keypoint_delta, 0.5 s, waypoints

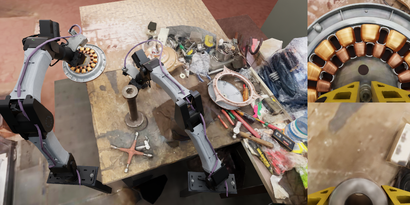R -86 790 562, -43 88 21, 48 3 88, 41. L -318 627 595, 28 78 55, 83 9 -55, 11. Camera 874, 2 87 50, 100 -2 0

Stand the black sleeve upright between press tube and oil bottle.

R497500504507492545467489473 L502496505495489517514490505
